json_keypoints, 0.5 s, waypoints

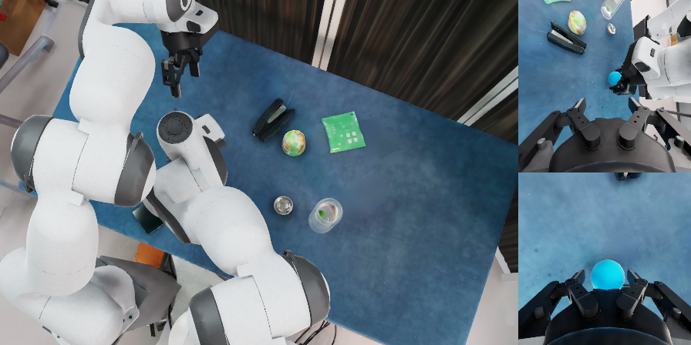R 386 243 31, 0 0 -100, -36 -93 0, 85. L 517 332 169, -49 -35 -80, -83 -8 55, 85. Camera 218 -64 1473, 16 11 -98, 53 -85 -1
{"right": {"points": [386.6, 243.6, 150.6, 405.0, 292.0, 30.4, 367.2, 194.4, 30.9]}, "left": {"points": [575.9, 374.8, 264.8, 473.3, 328.0, 198.3, 560.4, 336.4, 140.6]}}

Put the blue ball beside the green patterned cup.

{"right": {"points": [385.1, 242.3, 150.8, 402.6, 288.7, 30.5, 366.2, 194.6, 31.2]}, "left": {"points": [575.9, 374.7, 264.8, 473.2, 328.1, 198.3, 560.5, 336.3, 140.6]}}
